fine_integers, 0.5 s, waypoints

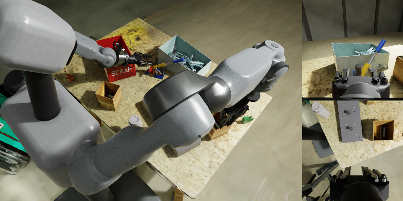R 450 -366 339, -14 3 -99, 93 -35 -14, 35. L 666 234 144, 87 -32 -36, -35 -94 -1, 59. Camera -48 -480 1045, 43 44 -79, 71 -70 0
44982,-36627,33910,-24961,-17256,1539,3493,66568,23438,14352,24016,-4382,16464,5934

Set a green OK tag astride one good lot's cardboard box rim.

44974,-36635,33913,-24958,-17265,1543,3560,66298,25323,15437,24035,-5766,16107,5982
